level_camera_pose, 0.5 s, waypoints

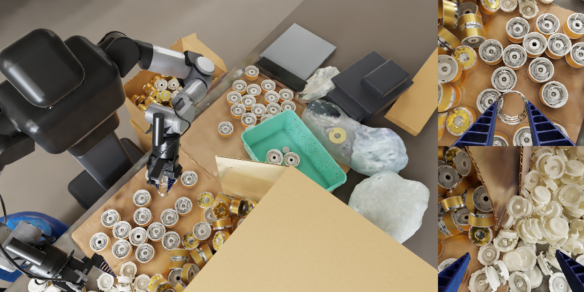R -354 1075 49, 70 61 -37, -45 -1 -89, 103. L -200 1083 384, -16 82 -55, -96 0 27, 38. Camera 1288, 0 89 45, 100 0 0
R411769262570561463455499411103 L450771346484582445404500527038

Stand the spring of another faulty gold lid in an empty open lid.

L477744378495582443400501509000
